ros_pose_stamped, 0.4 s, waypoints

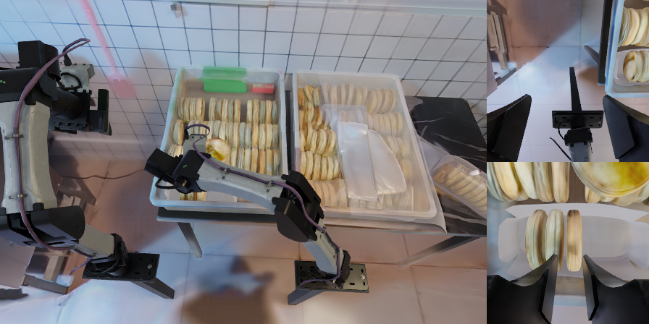R 232 100 130, 61 3 -79, 3 -100 -1, 29. L 273 353 316, 47 -1 -88, -1 -100 0, 87. Camera -159 -44 922, 51 1 -86, 4 -100 2
right_pose: {position: {x: 0.2322, y: 0.0999, z: 0.1296}, orientation: {x: -0.946, y: -0.015, z: -0.324, w: 0.010}}
right_gripper: {position: 0.0295}
left_pose: {position: {x: 0.2726, y: 0.3525, z: 0.3155}, orientation: {x: 0.970, y: -0.002, z: 0.243, w: 0.003}}
left_gripper: {position: 0.0870}

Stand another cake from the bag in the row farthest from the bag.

right_pose: {position: {x: 0.2307, y: 0.0936, z: 0.1286}, orientation: {x: -0.942, y: -0.010, z: -0.336, w: -0.008}}
right_gripper: {position: 0.0307}
left_pose: {position: {x: 0.2724, y: 0.3525, z: 0.3156}, orientation: {x: 0.970, y: -0.002, z: 0.242, w: 0.003}}
